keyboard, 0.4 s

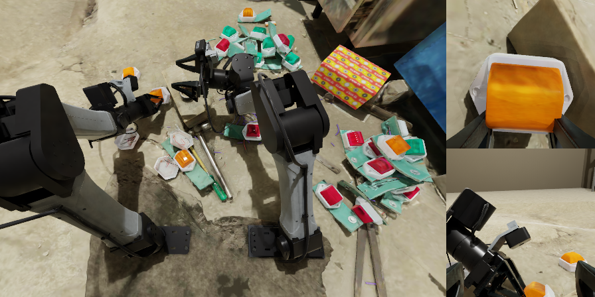R -125 389 384, -99 -12 4, 3 1 100, 83. L -239 523 391, 42 49 76, 84 -53 -12, 42. Camera 563, 1 93 37, 100 -1 0

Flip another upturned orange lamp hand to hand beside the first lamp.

R> d6 f1 w7 k1 q3 l1 L> d8 r43 s6 k5 e3 l9 x42
